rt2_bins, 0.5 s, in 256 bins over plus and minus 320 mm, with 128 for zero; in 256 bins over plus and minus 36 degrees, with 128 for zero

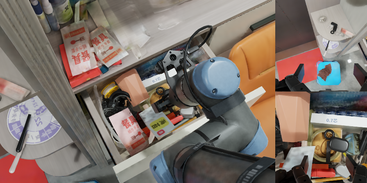R 597 -170 126, 27 14 -95, 38 -92 -2, 69. L 373 370 644, 50 3 -86, 3 -100 -2, 88. Camera 304 -33 891, 40 -6 -92, -15 -99 0

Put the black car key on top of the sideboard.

0 130 119 129 136 100 129 52 128 128 128 128 128 128 0
